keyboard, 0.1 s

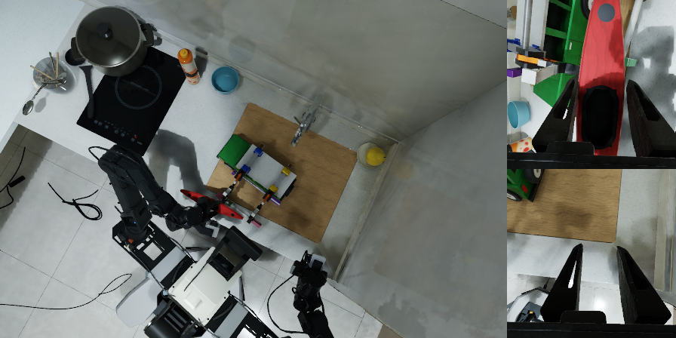R 198 1256 -92, 25 70 67, 93 1 -36, 30. L -118 1301 72, 69 67 29, -29 62 -73, 40. Camera 1458, 1 99 16, 100 -1 0

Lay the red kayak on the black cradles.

L> d10 r2 s5 i2 e3 x40
